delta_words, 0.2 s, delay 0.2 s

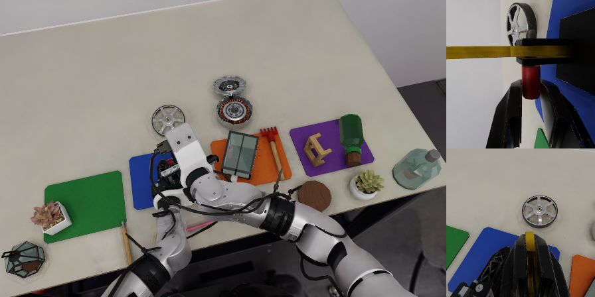R -99 584 324, -49 35 80, 85 0 52, 8. L -136 670 323, -22 28 94, 14 96 -25, 16. Camera 712, 0 88 48, 100 0 0

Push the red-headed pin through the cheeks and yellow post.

R up 1 away 1 ccw 1 close 8 L right 4 away 4 tipleft 1 close 16
